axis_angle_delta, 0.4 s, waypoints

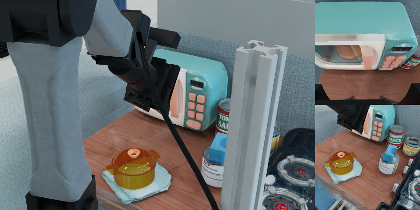R 382 119 86, 75 4 -66, 6 -100 0, 46. Camera -224 -315 511, 71 51 -48, 58 -81 0

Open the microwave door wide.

position: 2.7 0.2 2.3; rotation: 0.12 -0.99 0.04 5.4; gripper: 4.7
